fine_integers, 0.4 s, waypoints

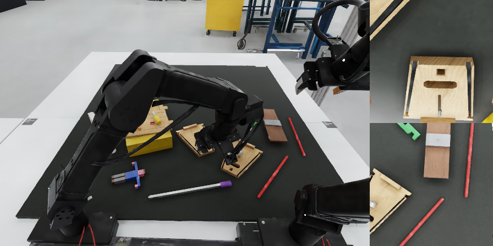R 240 -323 299, 53 1 -85, 2 -100 0, 90. L 265 -81 65, 34 12 -93, -44 90 -4, 90. Camera -208 -4 563, 76 3 -65, 4 -100 0
23998,-32333,29922,-30181,-256,-8627,9040,26468,-8120,6456,-6294,26982,614,9040

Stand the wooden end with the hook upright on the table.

24017,-32338,29934,-30180,-256,-8634,9040,26615,-7241,5661,-6044,26929,1186,9040
